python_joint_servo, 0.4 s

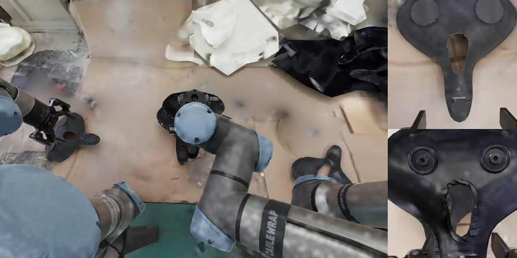R joints -20 -78 -130 -50 70 68, 353 -2 170, 38 6 -92, 0 -100 -6, 70. L joints -42 -77 -126 -71 82 -32, 360 446 156, 6 -13 -99, 98 -18 8, 86. Camera 72 -33 753, 45 4 -89, 3 -100 -3
right.servo_j([-0.352, -1.363, -2.267, -0.881, 1.222, 1.186])
right.gripper.move(0.070)
left.servo_j([-0.741, -1.339, -2.202, -1.233, 1.438, -0.563])
left.gripper.move(0.086)

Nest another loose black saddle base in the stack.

right.servo_j([-0.334, -1.560, -2.269, -0.703, 1.212, 1.210])
right.gripper.move(0.031)
